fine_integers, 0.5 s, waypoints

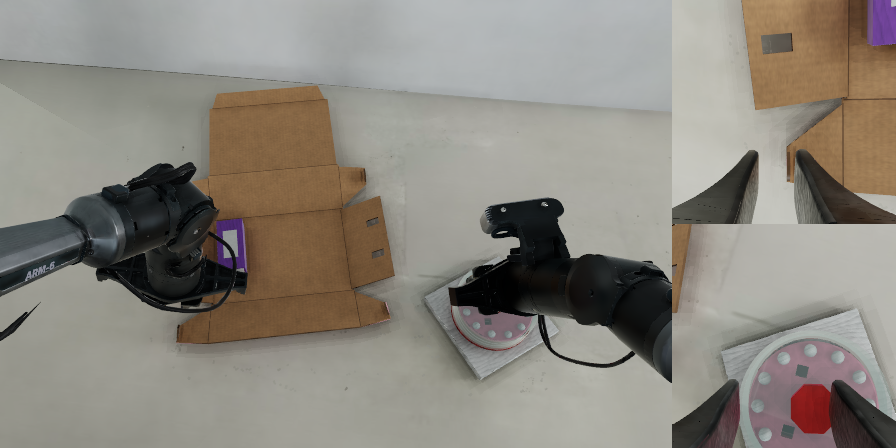R 320 -186 101, 42 22 -88, 29 -95 -10, 46. L 273 206 73, -2 24 -97, 9 -97 -24, 18. Camera 21 -21 713, 51 5 -86, 9 -100 0
31974,-18610,10126,-28745,-3863,-6780,4611,27309,20578,7314,-28965,-1423,194,1773

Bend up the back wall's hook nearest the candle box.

40514,-9276,8414,-25541,-1672,-2779,3108,38534,25426,8415,-32669,-1581,-5056,3246
